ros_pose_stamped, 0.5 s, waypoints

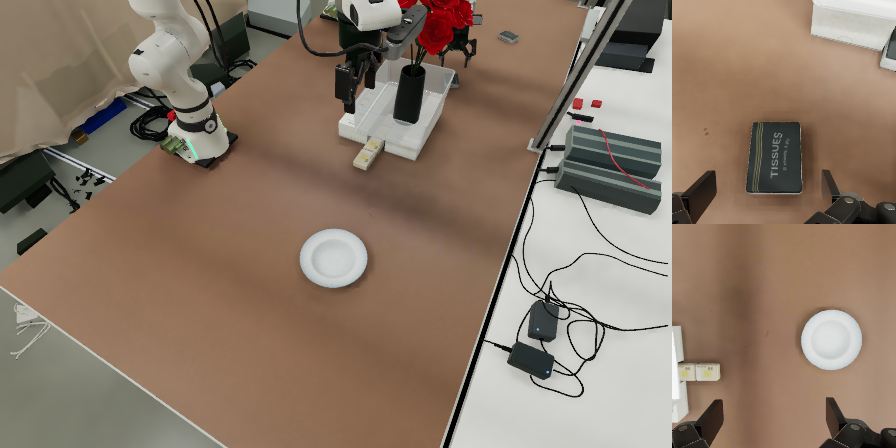R 586 -579 426, 3 -1 -100, 0 -100 1, 88. L 595 256 50, 22 -53 -82, -92 -39 1, 88. Camera 855 -1141 872, -30 50 -81, 87 49 -2
right_pose: {position: {x: 0.5860, y: -0.5790, z: 0.4263}, orientation: {x: 1.000, y: 0.003, z: 0.014, w: 0.003}}
right_gripper: {position: 0.0883}
left_pose: {position: {x: 0.5947, y: 0.2564, z: 0.0501}, orientation: {x: 0.796, y: -0.525, z: 0.248, w: 0.168}}
left_gripper: {position: 0.0882}

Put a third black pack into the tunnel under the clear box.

left_pose: {position: {x: 0.5956, y: 0.2498, z: 0.0298}, orientation: {x: 0.796, y: -0.526, z: 0.248, w: 0.170}}
left_gripper: {position: 0.0886}
